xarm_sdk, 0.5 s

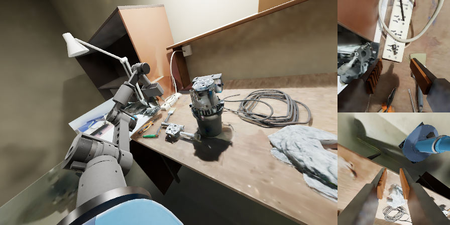R 369 -270 242, 0 0 -100, -73 68 0, 20. L 516 787 110, 33 20 -92, 50 -87 -1, 42. Base. Head 57 42. Camera 206 37 441, 35 79 -50, 77 -55 -32
right.set_servo_cartesian([369.5, -269.7, 242.2, -179.9, 0.2, -133.2])
right.set_gripper_position(248)
left.set_servo_cartesian([515.8, 786.7, 110.1, -179.5, -22.4, 29.5])
left.set_gripper_position(521)
base.move(0.0, 0.0, 0.0)
head.move(56.8, 41.7)

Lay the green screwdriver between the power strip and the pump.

right.set_servo_cartesian([369.4, -269.9, 242.3, -179.9, 0.2, -133.2])
right.set_gripper_position(244)
left.set_servo_cartesian([509.8, 782.1, 108.7, -179.5, -21.9, 27.1])
left.set_gripper_position(517)
